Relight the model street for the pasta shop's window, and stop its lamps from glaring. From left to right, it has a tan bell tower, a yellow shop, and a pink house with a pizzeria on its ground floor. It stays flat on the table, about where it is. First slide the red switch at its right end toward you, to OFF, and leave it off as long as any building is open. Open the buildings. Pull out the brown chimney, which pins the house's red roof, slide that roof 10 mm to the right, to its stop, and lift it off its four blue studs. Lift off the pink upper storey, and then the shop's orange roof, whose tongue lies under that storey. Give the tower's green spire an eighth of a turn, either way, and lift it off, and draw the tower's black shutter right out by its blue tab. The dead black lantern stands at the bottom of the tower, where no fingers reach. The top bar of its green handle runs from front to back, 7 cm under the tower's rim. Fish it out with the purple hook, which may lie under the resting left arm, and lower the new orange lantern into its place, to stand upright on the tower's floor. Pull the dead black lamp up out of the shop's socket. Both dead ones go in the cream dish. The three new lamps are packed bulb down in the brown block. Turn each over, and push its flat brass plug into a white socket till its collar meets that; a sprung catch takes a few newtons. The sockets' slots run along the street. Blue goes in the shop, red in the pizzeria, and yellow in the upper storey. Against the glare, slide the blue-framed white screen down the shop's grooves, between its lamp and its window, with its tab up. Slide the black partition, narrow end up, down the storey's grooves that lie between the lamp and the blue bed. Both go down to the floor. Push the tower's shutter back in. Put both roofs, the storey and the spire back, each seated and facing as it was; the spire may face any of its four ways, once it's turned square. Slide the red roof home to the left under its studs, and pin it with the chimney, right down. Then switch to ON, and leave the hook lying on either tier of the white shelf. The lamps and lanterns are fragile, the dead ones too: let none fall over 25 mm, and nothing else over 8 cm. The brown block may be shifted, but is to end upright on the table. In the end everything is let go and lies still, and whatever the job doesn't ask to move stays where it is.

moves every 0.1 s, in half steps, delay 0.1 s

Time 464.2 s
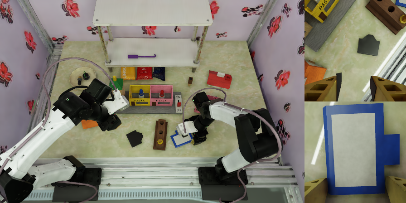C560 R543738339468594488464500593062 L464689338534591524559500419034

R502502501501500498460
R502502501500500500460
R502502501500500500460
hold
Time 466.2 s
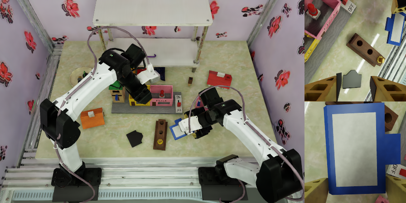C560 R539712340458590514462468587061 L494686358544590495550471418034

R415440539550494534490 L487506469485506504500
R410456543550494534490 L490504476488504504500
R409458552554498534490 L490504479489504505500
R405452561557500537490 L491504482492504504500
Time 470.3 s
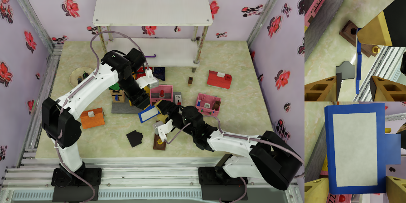C560 R504702355424530558484405528061 L492691353540591485550465421034

R501506498 L523504506511500495500
R499506497 L522504507511500495500
R501506498 L517502507511500495500
R500504500 L517502507509500494500
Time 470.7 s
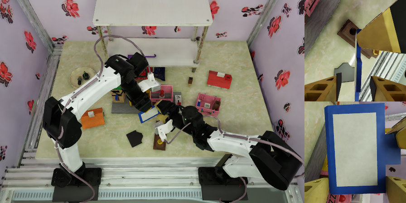C560 R504702355424530558484405528061 L493694352539591484550465421034

R500504500 L518502505509500494500
L517502504509500494500
L518500502509502494500
L515494506511502495500
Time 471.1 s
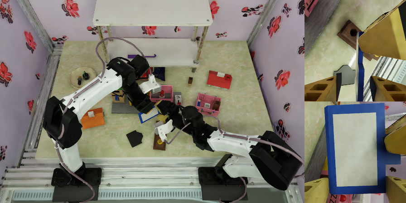C560 R504702355425531558483406529061 L494697352540591485550465421034

L513488506511502495500
L511486505508500496500
L511486505508500496500
L509486504508500496500
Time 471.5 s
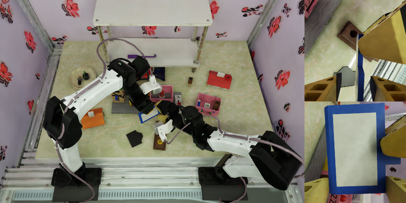C560 R504702355425531558483406529061 L495697352540591485550465421034

L509486504508502496500
L508486506508502496500
L505486503507502497500
L502488504507500497500
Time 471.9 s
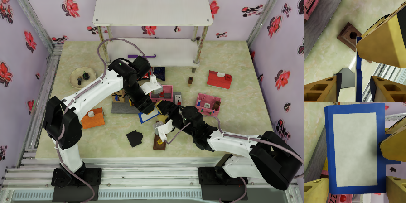C560 R504702355425531558483406529061 L496697352540591486549466420034

L503488502
L502488501
L500488500
L500488500
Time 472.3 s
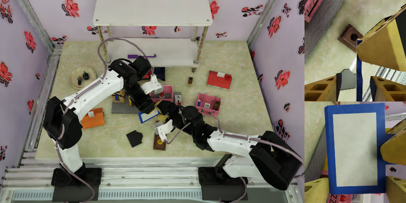C560 R504702355425531558483406529061 L496697353540591487549467419034

L500492500
hold
hold
hold
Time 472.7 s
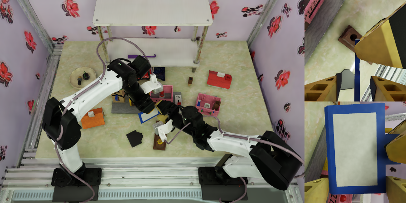C560 R504702355425531558483406529061 L496696353541590488549467419034

L500498500500500500466
L500498500500500500466
L500498500500500500486
hold
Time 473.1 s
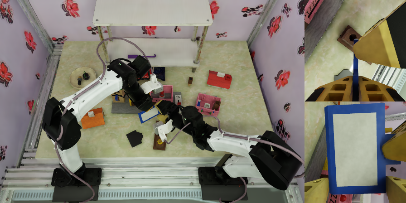C560 R504703355425531558483406529061 L496696352541590488549467419005

hold
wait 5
R500500500500500500520
R500502500500500500520
R501502498500500500518
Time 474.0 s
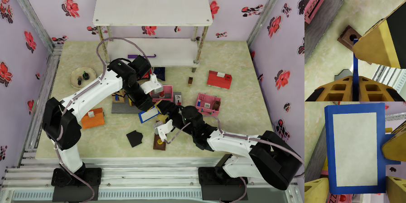C560 R504703355425531558483406529070 L496696353541591489549468419005

hold
L502500497
L502500497
R524490482 L502500497
R546484468498500499500 L502500497
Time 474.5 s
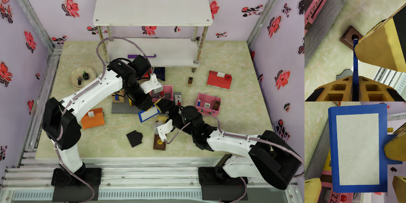C560 R504703355425531558483406529079 L496696353540591490549469419005

R550480440495502497500 L497500512501508498497
R545496419487502491500 L493498529507514500497
R532528428480502484500 L493500532507516500497
R528546437471504475500 L485512548510524507497
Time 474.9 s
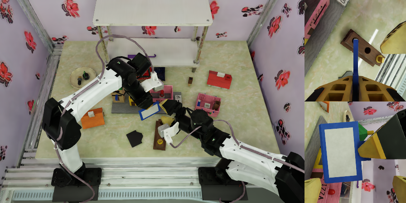C560 R509691347422524558489404524079 L497693355543590492546471416005

R533544452467510470500 L477530559511530512497
R528528497472510476500 L468538568513536516497
R523506545481510485500 L461540568515538517497
R520512560488508489500 L465538549510534517496
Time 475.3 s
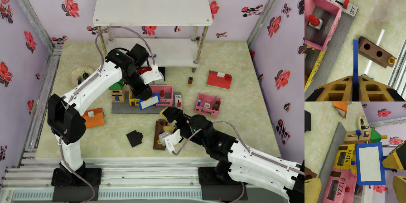C560 R511693341426537556481408535079 L496691364542591496536479409005

R507516561490500490500 L464536550512536518497
R496510555494490491500 L461538553513540521497
R491490538499488497500 L465538544508532517497
R489480519504488501500 L461542546508532517497
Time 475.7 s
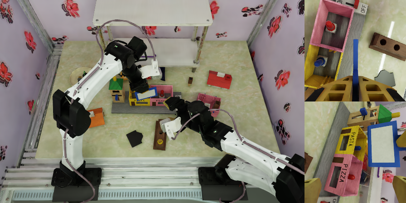C560 R515698353434547558478413545079 L493690373539592500522490403005

R486482495508486503500 L461544543506532519496
R487486494506488502500 L466540542508530517497
R489486495506490502500 L467550538503526517496
R491486496506492502500 L469558527500522517496
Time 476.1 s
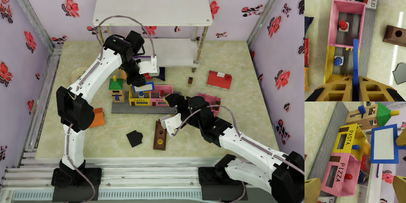C560 R514697355433547557477413545079 L490690379536593503511499401005

R492488497506494502500 L473560525499518516497
R494488498505496503500 L475558522498516513496
R497490501 L480556518497512512496
R499494502 L483558515496508509496
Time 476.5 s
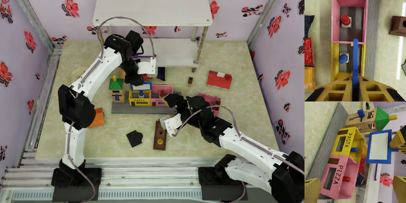C560 R513696354431546556476413542079 L488693382533594503502503400005

R500496500 L487564513493504510496
L487570513492502509496
L487566513494502508496
L488562514494502508496
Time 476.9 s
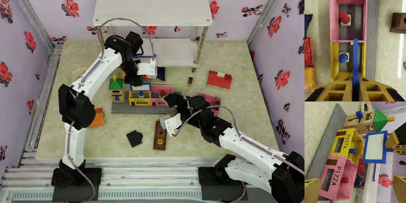C560 R513696355430545556477412541079 L488694382532595502500502400005

L487554513496502507496
L488546514496502507496
L488546511496502507496
L488546511496502507496
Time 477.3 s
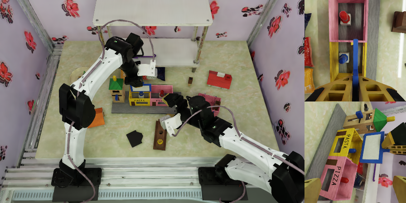C560 R513696355430545556477412541079 L488696383532595502500502400005

L488546511494502508496
L489540509496502507496
L491532506496500507496
L496518502
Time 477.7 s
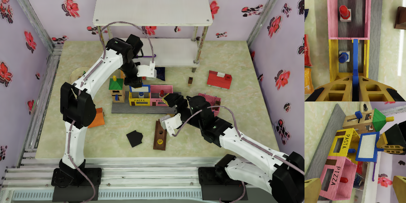C560 R513695354430544556477412541079 L486700384530595501499501400005

L500504500
L500500500
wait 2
L503500499499502497496
L503504499
L503504499
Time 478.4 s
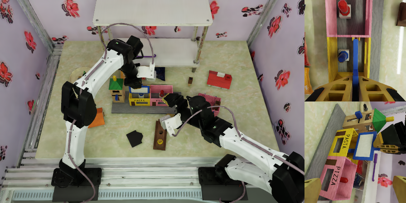C560 R513695354430544556477412541079 L486702384529596500499500400005

L503504499
hold
hold
hold
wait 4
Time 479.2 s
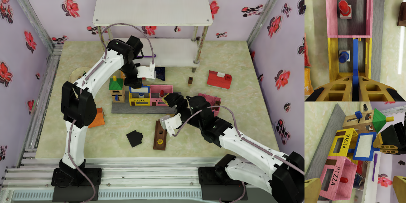C560 R513695354430544556477412541079 L486702384529596500499501400005

hold
hold
hold
hold
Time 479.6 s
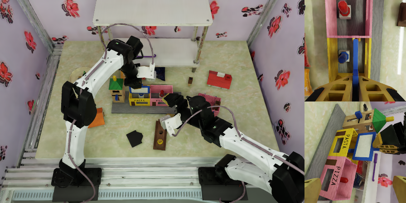C560 R513695354430544556477412541079 L486703384529596500499500400005

hold
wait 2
L500504500
L497508501499500502496
L499512502496500502496
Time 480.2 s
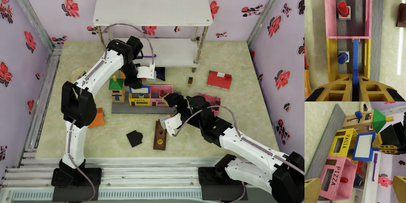C560 R513695354430544556477412541079 L486703384530596499498500400005

L501512503
L501510503
L501504503
L501498503500500500496
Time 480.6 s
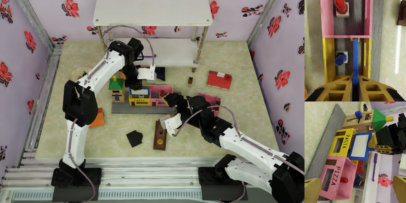C560 R513695354430544556477412541079 L486706384528596497498497400005

hold
L501500498503500499496
L503500495506502499496
L503498495506502499496
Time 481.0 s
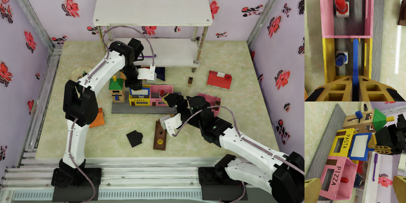C560 R513695354430544556477412541079 L486707384528596497498497400005

L504486498508502498496
L504474498508502498496
L503474495508502498496
L503470495508502498496
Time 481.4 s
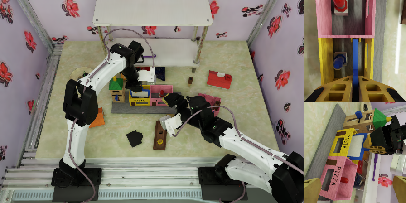C560 R513695354430544556477412541079 L486710384528596496498497400005

L503470495508502498496
L499468497508500498496
L499470497507500497496
L499476497
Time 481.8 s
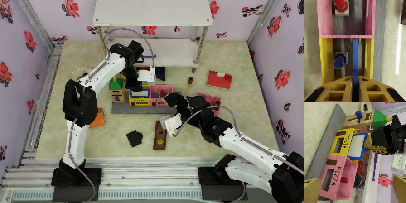C560 R513695354430544556477412541079 L486709384529596498498498400005

L499490497
L500502500
L500506500
L500506500
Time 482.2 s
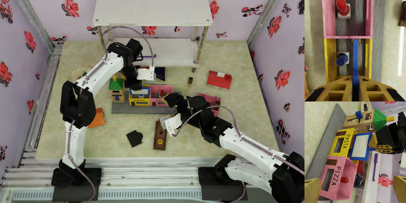C560 R513695354430544556477412541079 L486706384530595500498500400005

L500506500
L500506500
L500506500
L500506500
L500506500
L500504500
L500504500
L500504500
L502504501
L502504501
L502504501
L502504501
L502524501
L502544501
L500558500
L502556501
L503546502
L503530502
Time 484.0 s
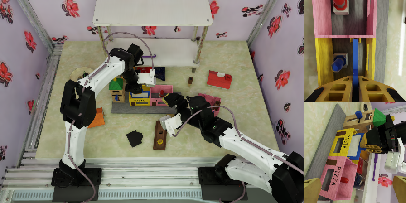C560 R513695354430544556477412541079 L486714384529596499498500400005

L503524502
L502524501
L500528500
L502526501
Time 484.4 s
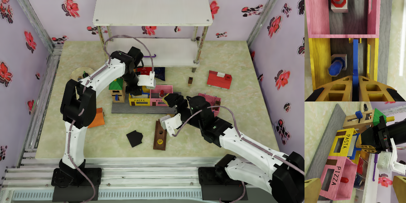C560 R513695354430544556477412541079 L486717384529596500498500400005

L503526499
L500528500
L501526498
L501520498
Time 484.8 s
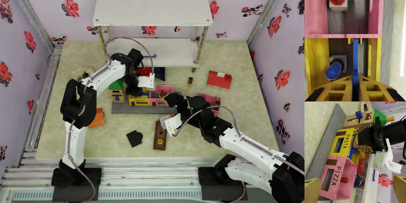C560 R513695354430544556477412541079 L486719384529596500498501400005

L501516498
L501514498
L501514498
L500512500
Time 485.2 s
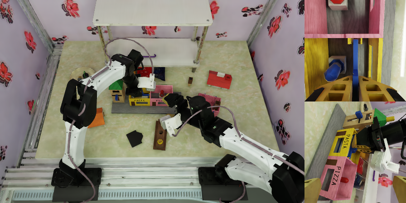C560 R513695354430544556477412541079 L486720384529596500498501400005

L501508498
L501508498
L501506498
L500506500
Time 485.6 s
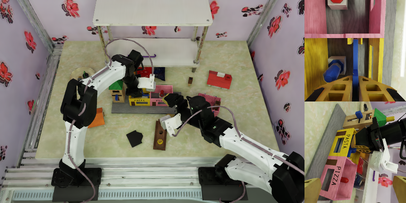C560 R513695354430544556477412541079 L486721384529596500498501400005

L501506498
L500506500
L500506500
L501504498
L501504498
L500504500
L501504498
R528508509487508498463 L501504498499498502514
R555516518472516498463 L500504500499498502509
R552514516472516498480 L501504498499498502507
R553510512466514501500 L497476493
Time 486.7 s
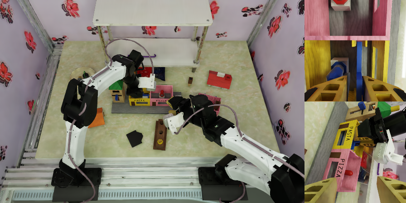C560 R519698357435549558479415548043 L487721385530595501499502400014

R552504509462512503500 L497448491
R540496508469510506500 L497448491
R546502507466510504500 L490422493500486500540
R548514504459510504500 L481402497504474498540
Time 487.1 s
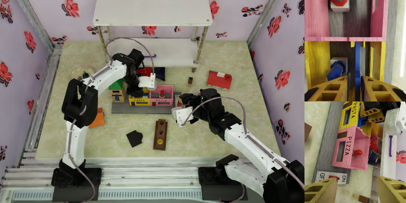C560 R528700360441556558484422560043 L487720384529596500499501400014

R539510503463508504500 L481404499505474496522
R547514505462510503500 L475392488505466496500
R551520503456510504500 L472370498513458492500
R539514503463508504500 L476374503517464492500
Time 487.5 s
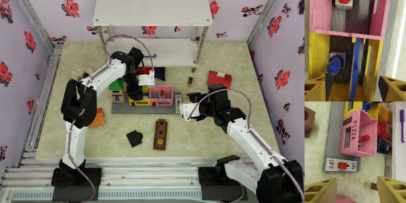C560 R536702362446564554490431572043 L486717384528596500509497400054

R545514504462508503500 L471370504519460494500
R549516499459508504500 L466376501518456495500
R538512501466504504500 L467396502514462497500
R545514501463508504500 L460392499517458497500
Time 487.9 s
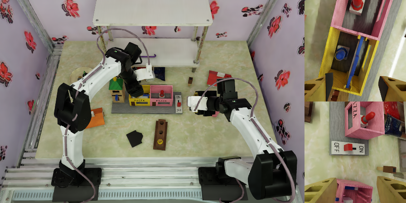C560 R546704365452573548500445584043 L485707383530595507526499403054

R549518499458508505500 L452390496517454497500
R539512500465506505500 L456400497517462497500
R546514500462508506500 L443404491516458498500
R548516497457508507500 L431416484513452499500
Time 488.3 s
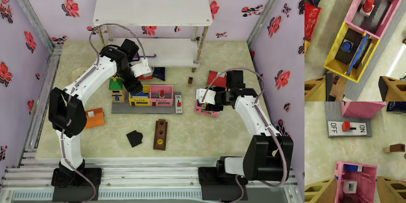C560 R557707369457581540510460591043 L482699383528595516544501410054

R537512496464506507500 L437430486510460500500
R546516497461510507500 L425434483510456500500
R550518490457512507500 L414436480509452501500
R541516494461508507500 L425442483511460502500
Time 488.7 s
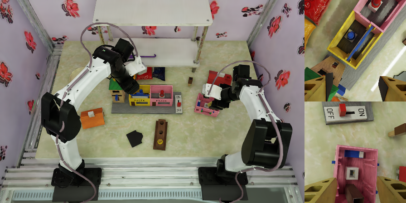C560 R566709372460586531518474595043 L476695380524595519559501420054

R552518494458512505500 L416442482512456501500
R554520491453514505500 L409448474512452501500
R546516490461510505500 L420452479512460501500
R525514481469506506500 L416446482513458502500
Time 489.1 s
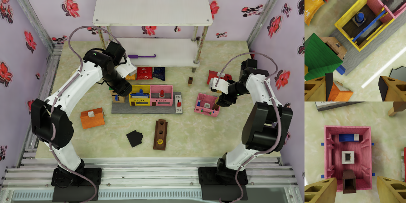C560 R574711375461589523526486596043 L468695376520596520572499430054

R498508467477498506500 L413448479513454502500
R490504472481496506500 L396456468511446502500
R491504477484496506500 L388454465509442504500
R492502480486496507500 L392458463509440504500
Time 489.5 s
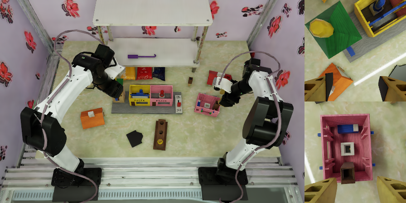C560 R578712375462591518530493595043 L458694373515596522584499446054

R492502483487496505500 L393466461509442504500
R493504486489498505500 L399484460509442504500
R493502488494498505500 L404492464511440502500
R496500492 L416510470512442503500
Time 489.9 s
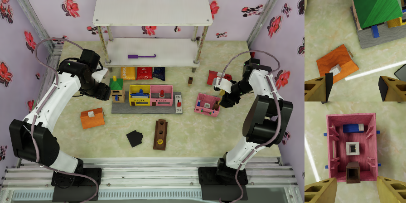C560 R578713373461591513528498596043 L443695367507597523597499474054

R497500498 L429522481518442502500
L448508498522456503500
L457512510528460502500
L465512520532462502500
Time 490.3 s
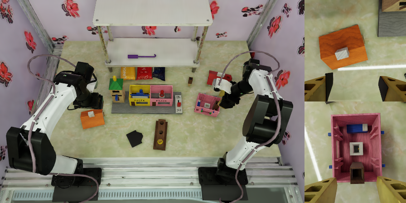C560 R577713372460591511528500596043 L435705360501598519600500497054

L464518517531464504500
L467508521531468504500
L471496529531472504500
L473488530531474504500
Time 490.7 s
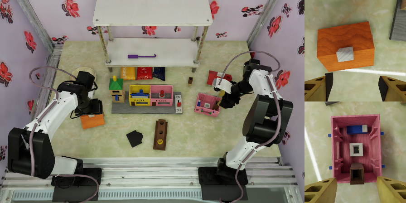C560 R577712373459591512528500596043 L433714357498598520600501509054

L474482531529478503500
L475480526528480505500
L475476526527482504500
L476476525525484505500
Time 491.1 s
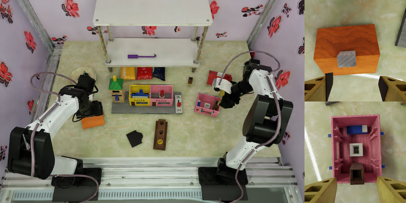C560 R577712373459590512528500596043 L432719358496597522598500518054

L476476525525486505500
L477476523525486505500
L477474523524486504500
L479466524524488504500
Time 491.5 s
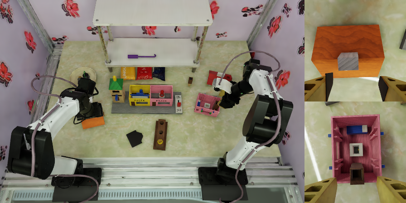C560 R577712373459590512528500596043 L431722357495597523598500521054

L479462527523490506500
L479460524523492506500
L478460521522492507500
L478462521522494507500
